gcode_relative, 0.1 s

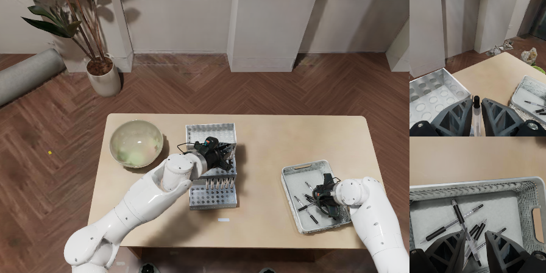R 509 -375 120, 25 25 -93, 96 9 28, 21. L 607 -46 291, 63 -61 -47, -63 -76 14, 9. Camera 68 8 1300, 50 2 -87, 6 -100 0

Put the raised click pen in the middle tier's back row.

T1 G91 G1 X-0.2 Y-1.5 Z-2.0 A-2.9 B1.1 C2.2 S61.8
T2 G91 G1 X1.3 Y1.6 Z-0.2 A1.0 B-0.9 C-0.7 S0.0
